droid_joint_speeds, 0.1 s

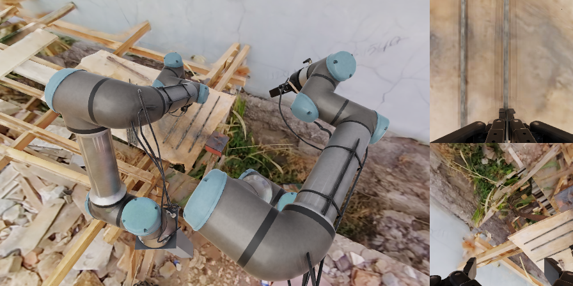R joints 51 -119 125 -114 -59 -59, 441 -256 303, 52 24 -82, -42 91 0, 87. L joints 69 -66 106 -129 -90 3, 582 164 38, 0 1 -100, 41 91 1, 5. Camera -178 -2 965, 51 1 -86, -2 -100 -2

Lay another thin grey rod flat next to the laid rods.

[0.00, 0.00, 0.00, 0.00, 0.00, 0.00, 0.00, 0.00, 0.03, -0.02, 0.01, 0.00, -0.01, 1.00]
